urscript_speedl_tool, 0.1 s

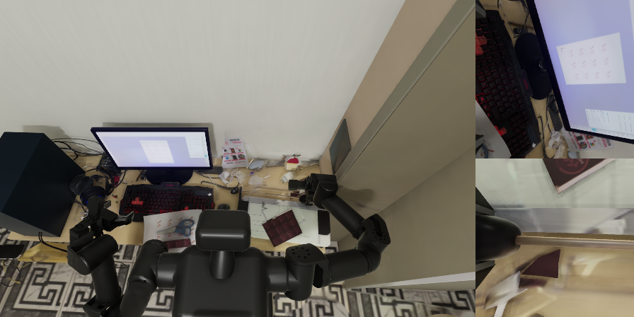R 362 1226 499, -1 100 -1, 8 1 100, 46. L -470 1002 376, 32 58 75, 92 2 -40, 107. Camera 1281, 0 85 52, 100 0 0

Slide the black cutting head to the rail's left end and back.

speedl(in_tool([-0.004, 0.003, 0.003, 0.00, 0.00, 0.00]), a=5) # right
rq_move(157) # right
speedl(in_tool([0.000, 0.000, 0.000, 0.00, 0.00, 0.00]), a=5) # left
rq_move(0) # left
